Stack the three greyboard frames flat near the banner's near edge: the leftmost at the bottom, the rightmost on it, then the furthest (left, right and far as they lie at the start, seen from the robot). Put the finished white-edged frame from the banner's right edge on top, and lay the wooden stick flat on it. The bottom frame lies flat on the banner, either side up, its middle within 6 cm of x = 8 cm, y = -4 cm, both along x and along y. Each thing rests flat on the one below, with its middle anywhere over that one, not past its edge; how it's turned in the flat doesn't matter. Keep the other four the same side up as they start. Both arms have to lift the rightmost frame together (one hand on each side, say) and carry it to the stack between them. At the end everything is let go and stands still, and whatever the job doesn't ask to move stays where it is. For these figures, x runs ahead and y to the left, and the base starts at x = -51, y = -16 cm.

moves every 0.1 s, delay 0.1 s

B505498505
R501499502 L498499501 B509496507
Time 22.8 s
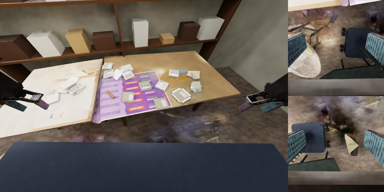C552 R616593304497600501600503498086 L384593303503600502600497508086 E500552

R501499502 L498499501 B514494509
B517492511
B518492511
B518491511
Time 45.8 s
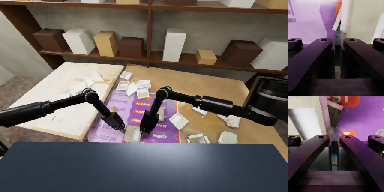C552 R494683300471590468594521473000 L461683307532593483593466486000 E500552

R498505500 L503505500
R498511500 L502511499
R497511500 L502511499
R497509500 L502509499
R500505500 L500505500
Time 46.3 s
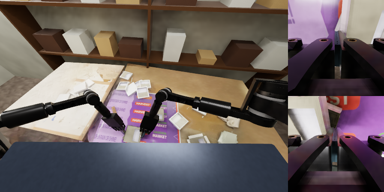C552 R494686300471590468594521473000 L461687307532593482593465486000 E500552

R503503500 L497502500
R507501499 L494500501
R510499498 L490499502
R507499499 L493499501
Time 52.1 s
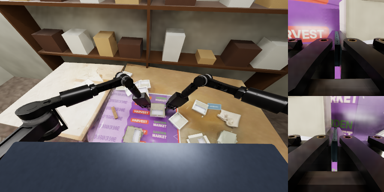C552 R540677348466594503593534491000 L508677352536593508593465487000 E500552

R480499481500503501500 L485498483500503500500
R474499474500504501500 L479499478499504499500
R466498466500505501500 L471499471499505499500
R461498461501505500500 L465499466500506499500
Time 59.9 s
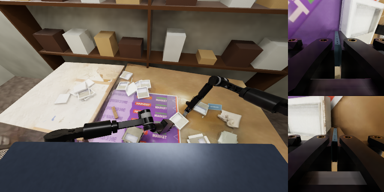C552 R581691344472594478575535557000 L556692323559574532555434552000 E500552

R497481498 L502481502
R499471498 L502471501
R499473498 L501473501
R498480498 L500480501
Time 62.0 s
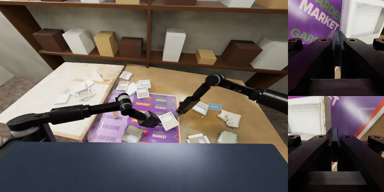C552 R555673330468594487587535534000 L525675317556582511574444537000 E500552

R443492471500514500500 L441491489497514505500
R442495471500514501500 L441494491497514506500
R442497472500513501500 L442497491498514506500
R442499472500513501500 L444498490499514506500
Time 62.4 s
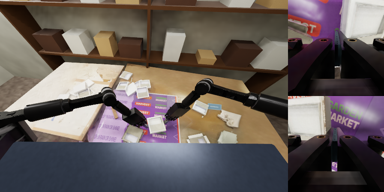C552 R532671319466594494593535513000 L500672313550587496586452519000 E500552

R442499472501513501500 L444498490499514506500
R443499472501512501500 L447498490499513506500
R443498472501511501500 L449499490500513505500
R450500476501510501500 L456501491500511504500
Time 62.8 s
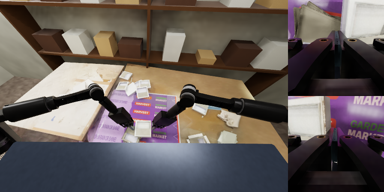C552 R509671308466594502594534493000 L476672309540591486592460500000 E500552

R457502480500508501500 L464502492500509504500
R470504486500505501500 L477503495500506503500
R480504491500503501500 L486504497500504502500
R490502495 L495502498
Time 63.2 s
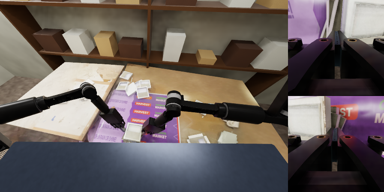C552 R495673302466594506592535483000 L462673307532593482593465487000 E500552

R495499498
R498499500 L502499499
R498499499 L502499499
R497499498 L502499500
R497499499 L502499500
R498499500 L502499500
R498499500 L503499499
R497499499 L502500499
R497505499 L502505500
R498511500 L502511500
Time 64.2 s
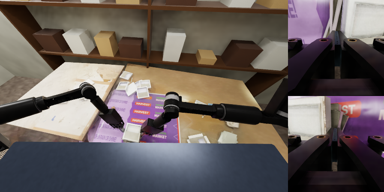C552 R494674301466594506592535481000 L461674306531593482593466486000 E500552

R498510499 L503511499
R497508499 L503508499
R500505499 L499505500
R503503498 L496503501
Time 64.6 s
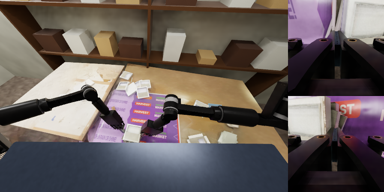C552 R494678301466594506592535481000 L461678306532593482593466486000 E500552

R507500498 L493500502
R510499497 L490499502
R508499499 L493499501
R503500500 L498500500
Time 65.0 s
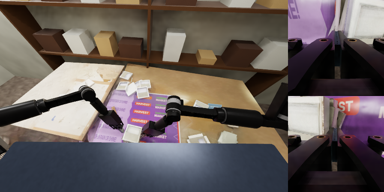C552 R495677299464593506591536482000 L459678307533593481593465487000 E500552

hold
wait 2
R506494499 L493494502
R513488498501500499500 L487488503
R529483504501498498500 L478485519501494503540
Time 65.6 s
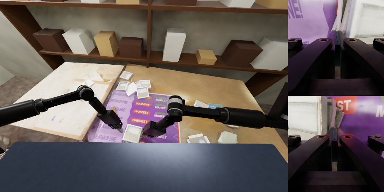C552 R497676298464593506592536483000 L457676307533593481593465487000 E500552

R541479508500496497500 L471485533502488506540
R550481516500496496500 L470491548502482510540
R553484520500495496500 L471497558502478514538
R555485522500495495500 L474501561503478515524
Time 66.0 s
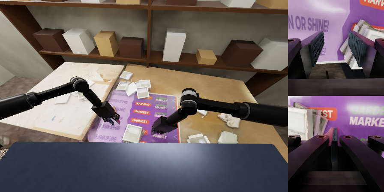C552 R514668302468595504594532490000 L446672322525596489597476507044 E500552

R554485522499495495500 L474505560503478514515
R547486519499495496500 L477513552503481512500
R541487516500496497500 L480520544502484511500
R528491511500498498500 L487517529501489508500
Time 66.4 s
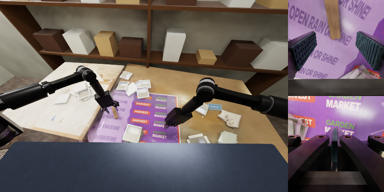C552 R535662310474596501596526498000 L435675346507600498593494536062 E500552

R517495507500499498500 L494511518501493505500
R508498503 L498506508501497502500
R502499501 L499502502
hold
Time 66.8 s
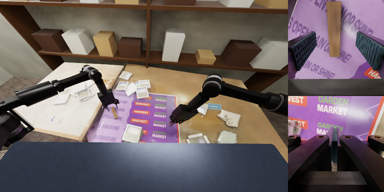C552 R541660312476597500597524500000 L432680353501600500590499544062 E500552

hold
hold
L500509499
L499518498
L499527497
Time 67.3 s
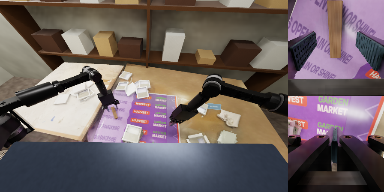C552 R541660312476597500597524500000 L432682353501600500590499544062 E500552

L499531498499500500500
L500525498
L501518499
L501509500500500500460
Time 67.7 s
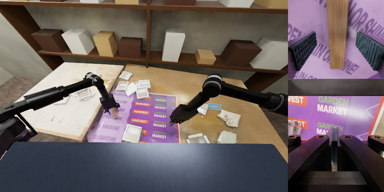C552 R541660312476597500597524500000 L432693352501600499590499544062 E500552

L500502500500500500460
L499500500500500501460
L500499501501500500468
L501499500500500500474
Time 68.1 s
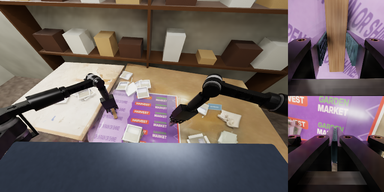C552 R541660312476597500597524500000 L431694352500600499590500545027 E500552

L500500500500500500474
L500500500500500500474
L500493500
L500487500
L500477501
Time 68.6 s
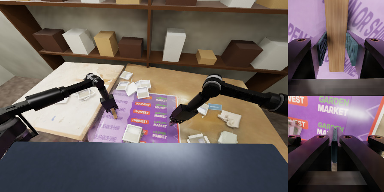C552 R541660312476597500597524500000 L432693352500600499590500544027 E500552

L499469500
L499474501
L500483501
L500492500
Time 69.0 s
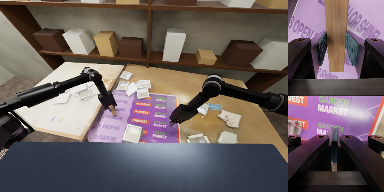C552 R541660312476597500597524500000 L431682352500600499590500544027 E500552

L500498500
hold
hold
L505497494
L510494489
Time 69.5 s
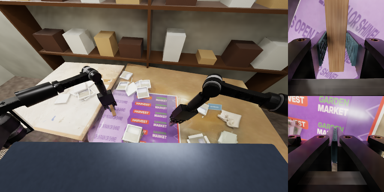C552 R541660312476597500597524500000 L432681352500600499589500545027 E500552

L520488480
L527484472
L534482465500499500490
L537480462
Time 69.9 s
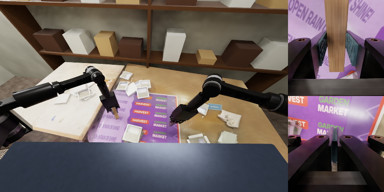C552 R541660312476597500597524500000 L441676342500600499589500546027 E500552

L539485460
L541491458500500500490
L540496459
L539499460
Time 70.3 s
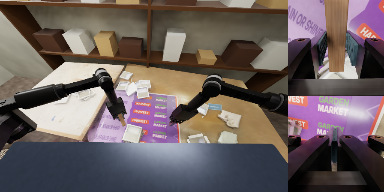C552 R541660312476597500597524500000 L457670325500600499588500548027 E500552

L537500462500500500490
L536500463
L532503467501500500490
L529506470
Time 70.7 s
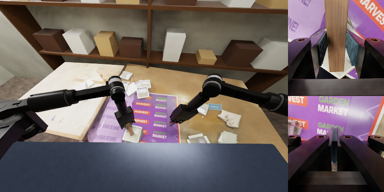C552 R541660312476597500597524500000 L472670310500600499587500549027 E500552

L517511483
L506514494
L500511500
L500507500
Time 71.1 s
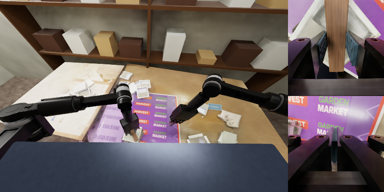C552 R541660312476597500597524500000 L478674303500600500588500548027 E500552

L500504500
hold
hold
hold
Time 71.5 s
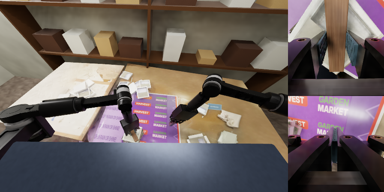C552 R541660312476597500597524500000 L478676303500600500588500548027 E500552

L500500500500500500531
L500500500500500500531
L500500500500500500529
L500500500500500500512
hold
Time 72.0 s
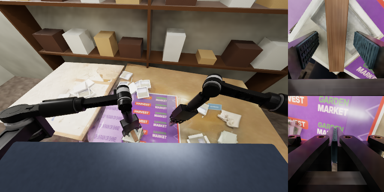C552 R541660312476597500597524500000 L478676303500600500588500548056 E500552

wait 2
L500491500
L500482500
L491474511
L482468520
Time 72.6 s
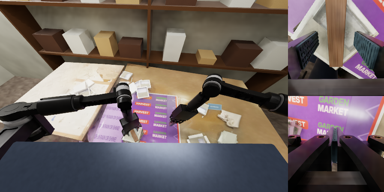C552 R541660312476597500597524500000 L477671303500600499588500548056 E500552

L469474533
L461483541
L461488542
L464489538
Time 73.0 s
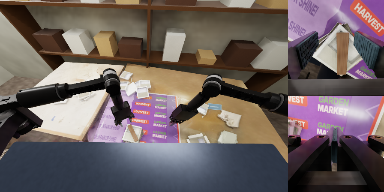C552 R541660312476597500597524500000 L465662317500600500588500547056 E500552

L475492527
L484494518
L492497508
L498499502
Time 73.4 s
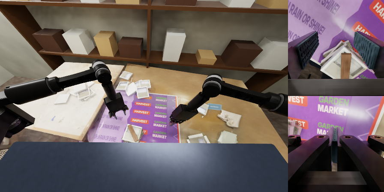C552 R541660312476597500597524500000 L456659327500600500588500548056 E500552

hold
hold
hold
hold
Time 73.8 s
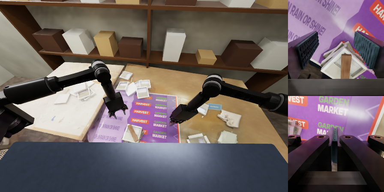C552 R541660312476597500597524500000 L455659328500600500588500548056 E500552

hold
hold
hold
hold
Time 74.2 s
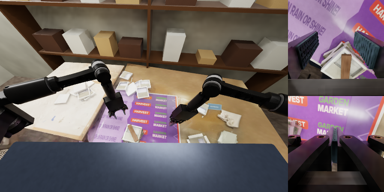C552 R541660312476597500597524500000 L455659328500600500588500548056 E500552

hold
hold
hold
hold
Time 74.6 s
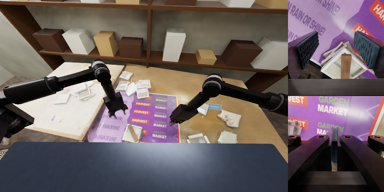C552 R541660312476597500597524500000 L455659328500600500588500548056 E500552

done
